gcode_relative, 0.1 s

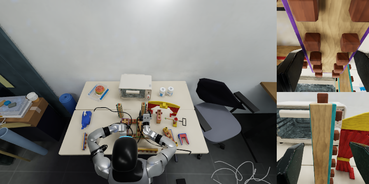R 410 -110 144, 100 5 1, 5 -100 0, 60. L 319 52 48, 42 -2 -91, 2 100 -1, 63. Camera -111 -44 1030, 63 -2 -78, -2 -100 1

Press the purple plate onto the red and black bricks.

T1 G91 G1 X-2.2 Y-0.8 Z5.5 A-0.2 B2.5 C0.0 S59.5
T2 G91 G1 X0.5 Y-1.3 Z2.1 A-0.4 B-0.2 C0.0 S52.6
